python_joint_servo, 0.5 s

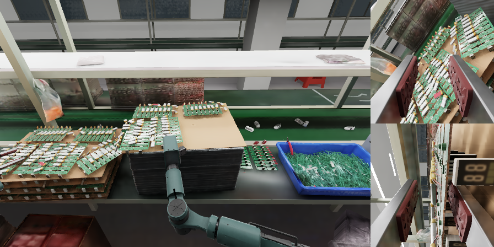R joints 146 -119 13 40 -52 -59 9, 683 67 284, 99 15 1, 1 0 -100, 24. L joints -51 -28 50 -139 -49 31 24, 540 518 343, 91 -26 -33, -42 -58 -69, 24. Base. Camera 157 1 715, 83 1 -56, 0 -100 -1
right.servo_j([2.551, -2.070, 0.227, 0.697, -0.900, -1.033, 0.152])
right.gripper.move(0.024)
left.servo_j([-0.890, -0.491, 0.872, -2.422, -0.855, 0.539, 0.423])
left.gripper.move(0.024)
base.move(0.000, 0.000, 0.000)

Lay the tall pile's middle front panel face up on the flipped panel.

right.servo_j([2.544, -2.058, 0.228, 0.716, -0.899, -1.022, 0.158])
right.gripper.move(0.000)
left.gripper.move(0.023)
